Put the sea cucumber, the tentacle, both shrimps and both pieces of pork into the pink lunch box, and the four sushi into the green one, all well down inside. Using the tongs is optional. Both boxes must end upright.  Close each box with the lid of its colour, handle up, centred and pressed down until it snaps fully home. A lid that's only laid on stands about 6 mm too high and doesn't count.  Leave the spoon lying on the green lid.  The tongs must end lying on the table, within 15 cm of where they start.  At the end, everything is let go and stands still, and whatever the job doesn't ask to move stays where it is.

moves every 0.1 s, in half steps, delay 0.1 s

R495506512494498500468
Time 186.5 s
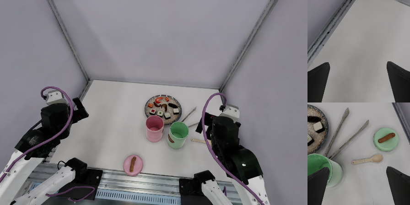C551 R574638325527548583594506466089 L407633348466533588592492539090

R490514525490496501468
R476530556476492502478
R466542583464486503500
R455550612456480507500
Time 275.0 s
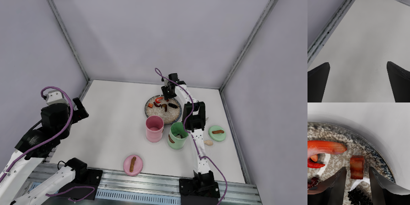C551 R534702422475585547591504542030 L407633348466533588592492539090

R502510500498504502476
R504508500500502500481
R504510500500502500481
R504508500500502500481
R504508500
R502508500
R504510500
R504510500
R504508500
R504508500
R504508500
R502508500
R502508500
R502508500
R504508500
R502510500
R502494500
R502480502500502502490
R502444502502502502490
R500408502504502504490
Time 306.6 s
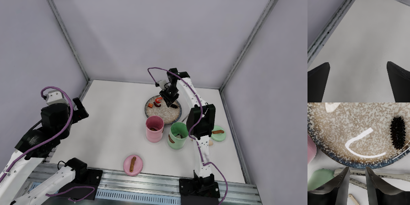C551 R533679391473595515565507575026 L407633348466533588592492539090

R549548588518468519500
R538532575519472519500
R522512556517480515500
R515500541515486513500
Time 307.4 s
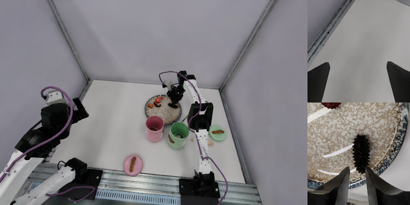C551 R542693407462591516550506587026 L407633348466533588592492539090

R505486510504500506500
R505486510504502506500
R507486508502502506500
R507486508
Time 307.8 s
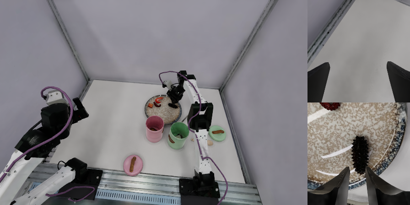C551 R541692408462591517549505587026 L407633348466533588592492539090

R506486506
R504486504
R506488502
R506488502
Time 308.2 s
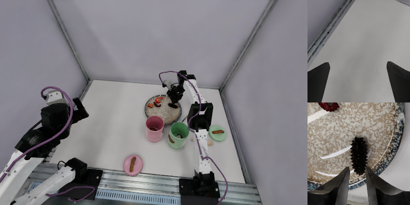C551 R541692408461591517549505587026 L407633348466533588592492539090

R508488501
R506488502
R506488502
R506488502
R506488502
R506488502
R506488502
R506488502
R508488501
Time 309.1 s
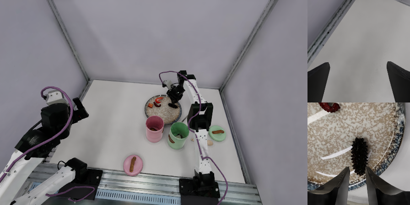C551 R541692408461590517549505587026 L407633348466533588592492539090

R508488501
R508488501
R508488501
R508488501
R506498504500502502520
R506508504500500502520
R506526504500500502514
R504544506
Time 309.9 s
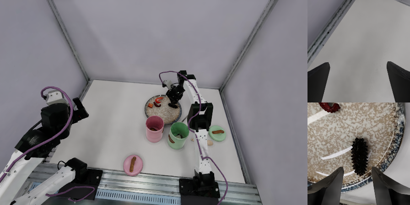C551 R541692408461590517549505587045 L407633348466533588592492539090

R504556504
R505552508
R505538512506500504500
R505530512506500504500
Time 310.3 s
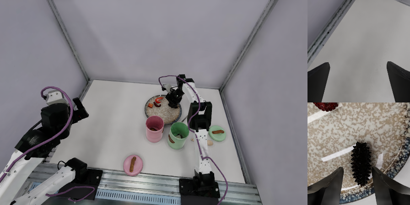C551 R541700407461591515549507587045 L407633348466533588592492539090

R505512512506502504500
R505496512506502504500
R507496508
R508496505
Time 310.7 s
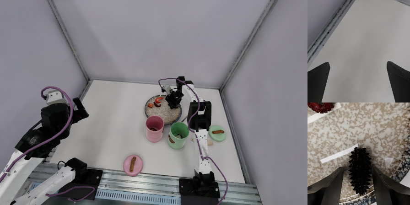C551 R540704408460590516548506587045 L407633348466533588592492539090

R508496505
R508496503
R508496503
R508496501
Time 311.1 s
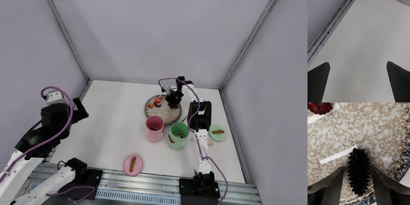C551 R540704409460590517548505588045 L407633348466533588592492539090

R508496501
R508496501500502502460
R508496501500502502460
R508496499500502502467
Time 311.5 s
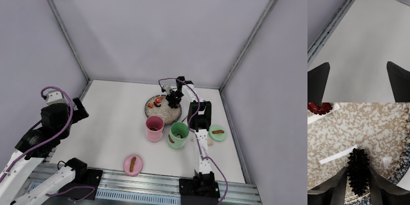C551 R540704409460590517548505588031 L407633348466533588592492539090

R510496499500502502471
R508496499500502502471
R508496499500502502471
R510496499
R510496499
R508496499
R508496499
R508496499
R508496499
R508496499
R510496499
R508496499
R508496499
R508496499
R508496499
R508496499
R508496499
R508496499
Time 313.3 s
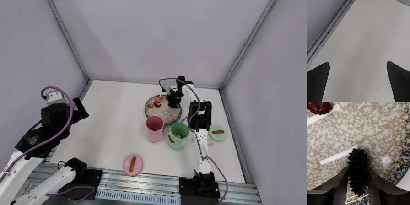C551 R540704409459590517548506588029 L407633348466533588592492539090

R508498499
R508498499
R508498499
R508498499
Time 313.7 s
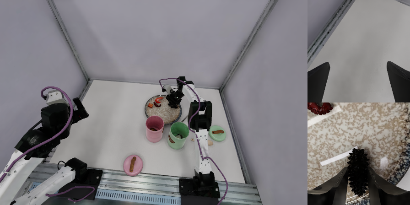C551 R540704409458589517548506587029 L407633348466533588592492539090

R508498499
R508498499
R508498499
R508498499
R506498500
R506498500
R504498500
R504498500
hold
R502484500
R502472500
R500440502
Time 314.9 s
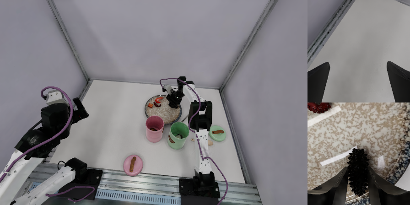C551 R541704409458589517549506587029 L407633348466533588592492539090

R498410506
R479372486502504498490
R462364449496510494490
R439382392481520491490
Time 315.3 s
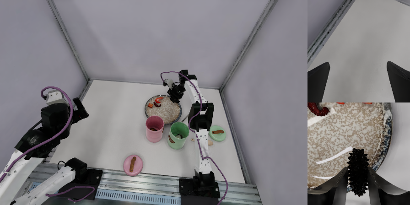C551 R542691411460589522550501587029 L407633348466533588592492539090

R418366368481528489490
R396360352487534491490
R394364352493538492490
R402388351496544494490
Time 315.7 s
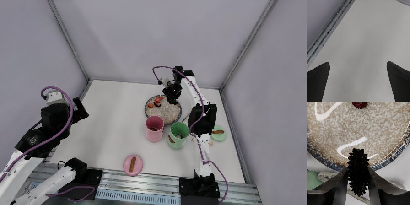C551 R535676396467593518557505582029 L407633348466533588592492539090

R410406354498548498490
R410434353498546500490
R406450353500544502490
R416482380504538504490
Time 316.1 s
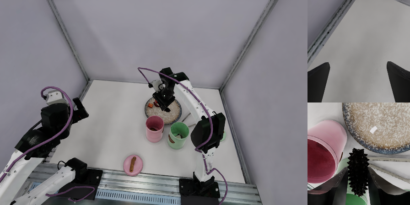C551 R519661367473594520570505571029 L407633348466533588592492539090

R427510407506532504490
R452536454508526505490
R467548489508522505490
R475548512508516505490
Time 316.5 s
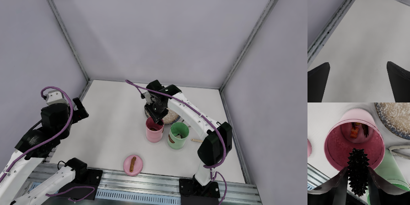C551 R511664349477595520577505564029 L407633348466533588592492539090

R475542520510512505490
R473540520508506505490
R473546518504504502490
R477552514500504500490
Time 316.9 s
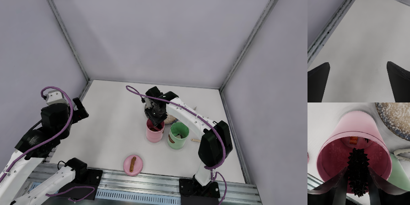C551 R511673350478595522580505560030 L407633348466533588592492539090

R479560512498504496490
R481558510498504496490
R481548512498502496490
R481528512
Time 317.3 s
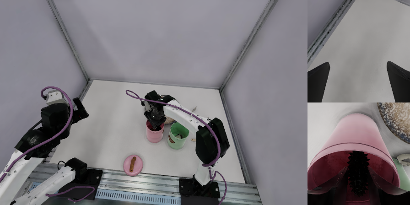C551 R511681350480596519580505560030 L407633348466533588592492539090

R479514512
R483506509
R484506505
R484506505
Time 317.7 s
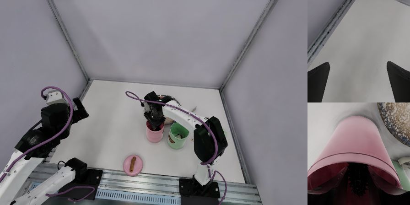C551 R510683350481596519580505560029 L407633348466533588592492539090

R484506505
R484506505
R484506505
R484506505
R486504505
R488498503
R490494505
R492492507
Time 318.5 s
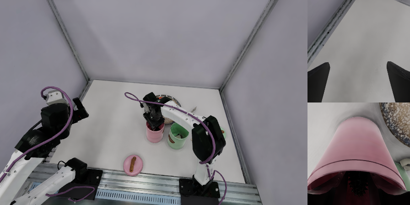C551 R509685350482597518580504559029 L407633348466533588592492539090

R492492507
R492492507
R492492507
R492492507
R492492507
R492492507
R494494504
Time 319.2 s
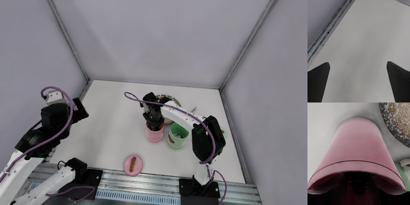C551 R509684351481596519581504559029 L407633348466533588592492539090

R498498502
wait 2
R498498500500500502514
R498498500500500502508
R498498500500500502507
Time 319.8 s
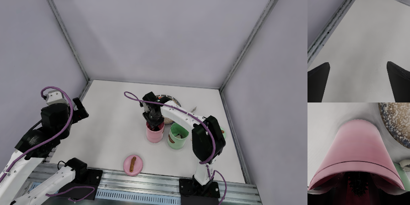C551 R508684351481596520581504559034 L407633348466533588592492539090

hold
hold
hold
hold
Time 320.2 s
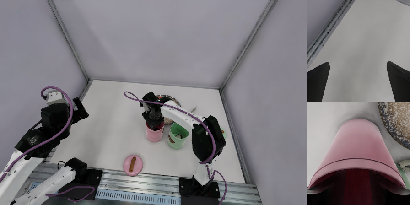C551 R508684351481596520581504559037 L407633348466533588592492539090

R498486500
R498472502
R495436508
R495410508
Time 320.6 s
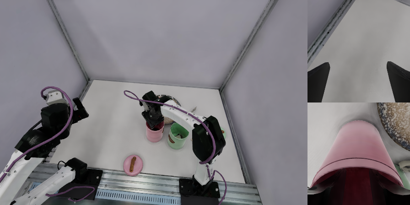C551 R507681353480596522581504559037 L407633348466533588592492539090

R497396510
R502398506492500495500
R513428541494498498500
R522456577498496504500
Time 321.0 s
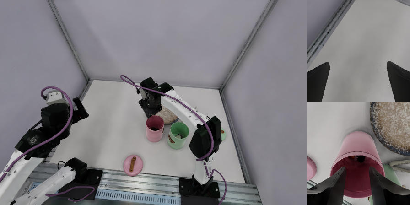C551 R503662360475593528581504559037 L407633348466533588592492539090

R533514612500484504500
R541558637502472504500
R539600635502456502500
R522616633506444506500
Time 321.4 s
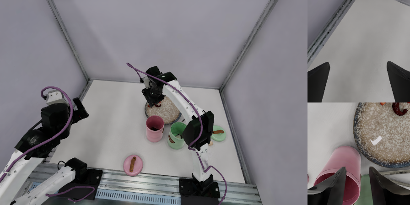C551 R507662378472591529579505561037 L407633348466533588592492539090

R512612623511440511500
R507602616515442517500
R504578600518448521500
R505562586520456521500
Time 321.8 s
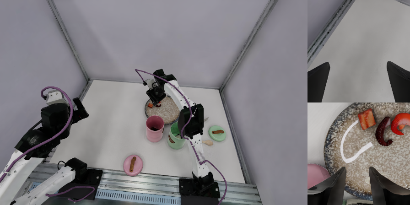C551 R510683397464591523565507576037 L407633348466533588592492539090

R501538562517464517500
R495522544513472515500
R494506527511480511500
R495498514507486510500
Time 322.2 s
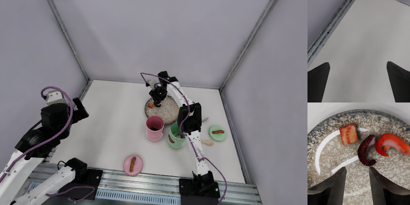C551 R511691407456587523554505584037 L407633348466533588592492539090

R498498504502490506500
R500500500500492506500
R502500500500492504500
R502500500500494504500
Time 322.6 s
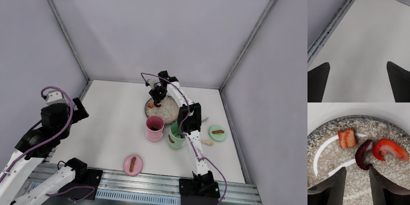C551 R510691408454586523552504585037 L407633348466533588592492539090

R500512502498500502494
R500522506496506500494
R501540508496514496500
R499556508494520494500
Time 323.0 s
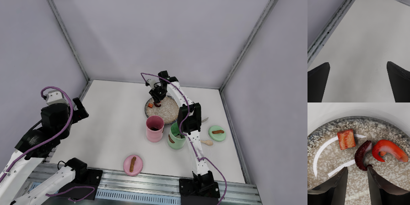C551 R510691409454586524552504585031 L407633348466533588592492539090

R498566506494516494500
R498574498494510496500
R498572494494504496500
R499562492494502498500
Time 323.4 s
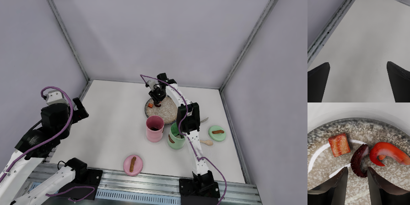C551 R511698410458587526558504581031 L407633348466533588592492539090

R498538496
R498526496
R500520494
R499520492
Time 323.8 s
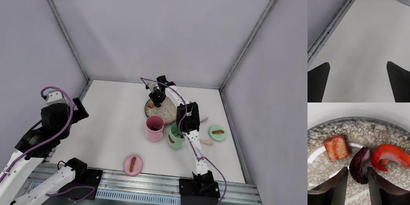C551 R510701410458587527559504581031 L407633348466533588592492539090

R501522488
R501522488
R501522488
R501520488
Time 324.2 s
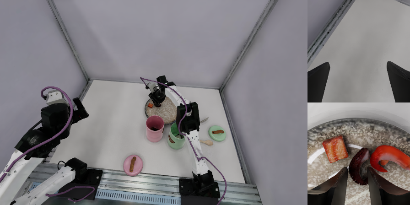C551 R510702411458587527559503581031 L407633348466533588592492539090

R501520488
R501520488
R501520488
R501520488
R501520488
R501518488
R499514492
R498508496
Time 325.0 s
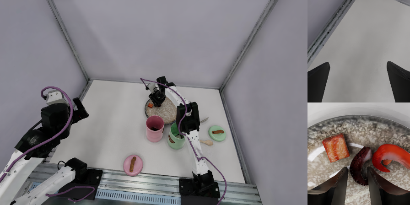C551 R511703410458587526559505580031 L407633348466533588592492539090

R498504498
R498504498
R498504498
R498504498
R498504498
R498504498
R498504498
R498504498
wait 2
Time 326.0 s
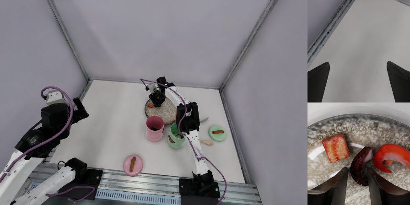C551 R511704409459588525559505580031 L407633348466533588592492539090

hold
hold
hold
R498498498500500500468
R498498498500500500468
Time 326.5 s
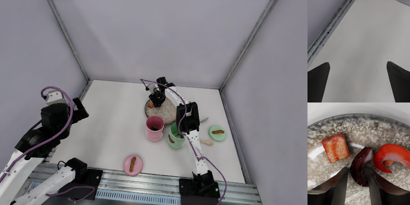C551 R511704409459588525559505580025 L407633348466533588592492539090

R498498500500500500480
R500498500500500500482
R500498500500500500482
R500498500500500500482
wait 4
R500486502
R500474502
R498448504
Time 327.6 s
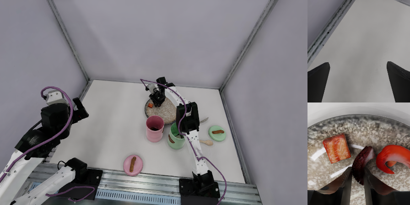C551 R510704409459588525559505580018 L407633348466533588592492539090

R498424504
R499390486502502500490
R499370460500506498490
R501364414491512493490
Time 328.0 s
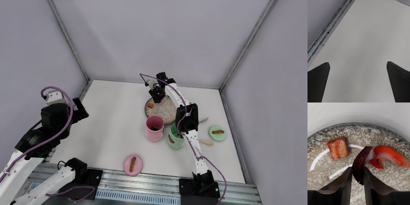C551 R509695411458587526559504580018 L407633348466533588592492539090

R501336388493520490490
R500318370497526490490
R505324355499530490490
R508354349497532490490
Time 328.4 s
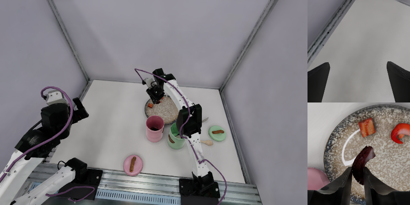C551 R507681397462590523563507577018 L407633348466533588592492539090

R514390344495534488490
R518426338491534487490
R515446332491534489490
R517474356495530490490
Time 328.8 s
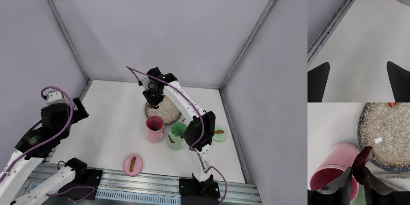C551 R505661370468592524572507569018 L407633348466533588592492539090

R517496382499528492490
R519522434504522494490
R516538475506518498490
R511544507510514499490
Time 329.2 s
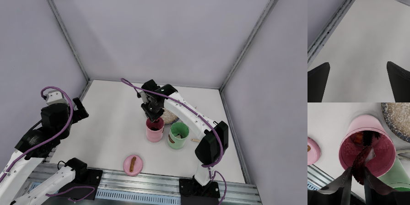C551 R506662348475595521578507563018 L407633348466533588592492539090

R507544517512510501490
R506536524512508501490
R506534526510506499490
R508532529508506499490
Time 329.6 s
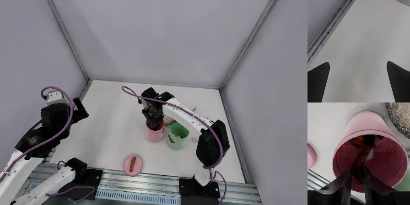C551 R506673347477595519580507560018 L407633348466533588592492539090

R512542529506504498490
R516554527502504494490
R518562525499504492490
R518552525499504492490
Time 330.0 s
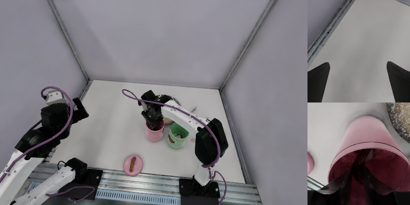C551 R506679348477595519580507560018 L407633348466533588592492539090

R518540523502502494490
R518522521504502496490
R518510519506502498490
R515506517506500498490
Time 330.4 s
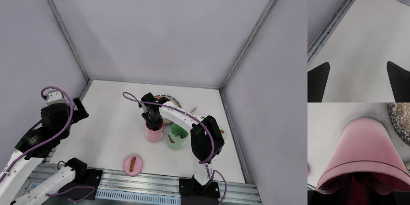C551 R506685349479596518581507559018 L407633348466533588592492539090

R515504515506500498490
R515504513
R517502513
R517502511
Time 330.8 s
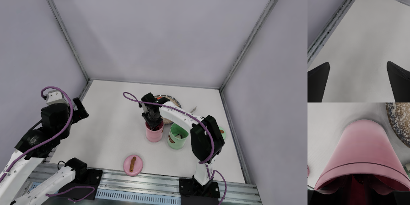C551 R506685350479596518581507559018 L407633348466533588592492539090

R517502511
R517502511
R517502511
R517502511
R517502511
R515500511
R511498509
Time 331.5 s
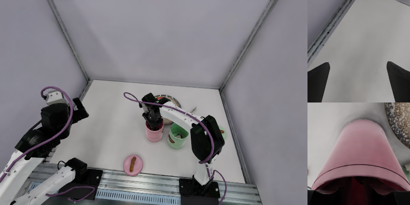C551 R507686350479596518581506559018 L407633348466533588592492539090

R507496508
R506496504
R504496504
R504496504
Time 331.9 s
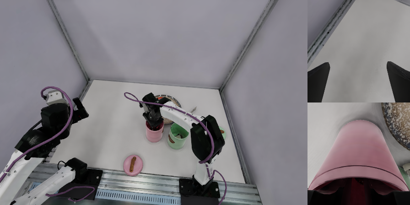C551 R507686351480596519581505559018 L407633348466533588592492539090

R504496504
R504496504
R504496504
R504496504
R504496504
R504496504
R504496502
R504496502
R504496502
R502496500
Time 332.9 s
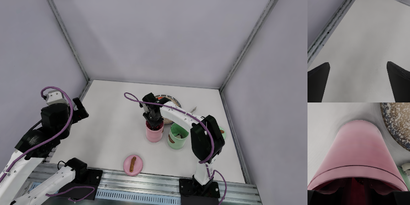C551 R508686351480596520581505559018 L407633348466533588592492539090

R502496500500502500514
R502496500500502500508
R502496500500500500507
R500496500
R500496500
